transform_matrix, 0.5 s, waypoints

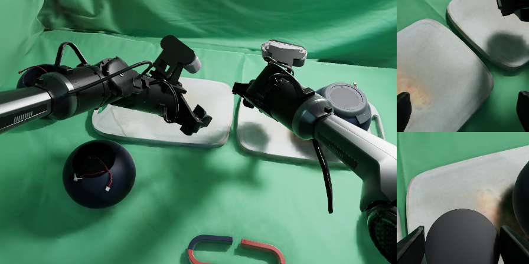R 506 -56 101, 62 -14 -77, -23 -97 -1, 63. L 439 113 129, 53 -44 -73, -63 -78 2, 90. Camera 18 17 615, 59 11 -80, 18 -98 0
right matrix: 0.753 -0.227 0.617 0.506 -0.180 -0.974 -0.138 -0.056 0.632 -0.007 -0.775 0.101; gripper: 0.063
left matrix: 0.572 -0.628 0.528 0.439 -0.446 -0.778 -0.442 0.113 0.688 0.017 -0.725 0.129; gripper: 0.090

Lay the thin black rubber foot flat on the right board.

right matrix: 0.742 -0.266 0.616 0.507 -0.190 -0.964 -0.187 -0.055 0.643 0.022 -0.766 0.047; gripper: 0.059
left matrix: 0.551 -0.601 0.579 0.449 -0.414 -0.799 -0.436 0.119 0.725 0.000 -0.689 0.153
